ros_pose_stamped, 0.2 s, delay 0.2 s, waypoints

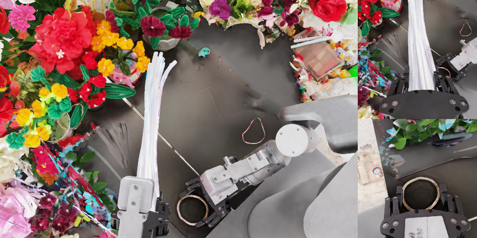R 183 139 29, 20 83 -52, 96 -29 -8, 60. L 244 203 222, 44 -55 -71, -79 -62 0, 37. Camera 162 208 962, 18 -18 -97, -71 -71 0
right_pose: {position: {x: 0.1825, y: 0.1391, z: 0.0292}, orientation: {x: -0.711, y: -0.506, z: -0.370, w: 0.319}}
right_gripper: {position: 0.0605}
left_pose: {position: {x: 0.2441, y: 0.2031, z: 0.2222}, orientation: {x: 0.832, y: -0.404, z: 0.343, w: 0.166}}
left_gripper: {position: 0.0369}

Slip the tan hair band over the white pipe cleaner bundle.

right_pose: {position: {x: 0.2489, y: 0.0707, z: 0.1067}, orientation: {x: -0.828, y: -0.232, z: -0.339, w: 0.380}}
right_gripper: {position: 0.0480}
left_pose: {position: {x: 0.2441, y: 0.2033, z: 0.2230}, orientation: {x: 0.830, y: -0.407, z: 0.343, w: 0.168}}
left_gripper: {position: 0.0000}
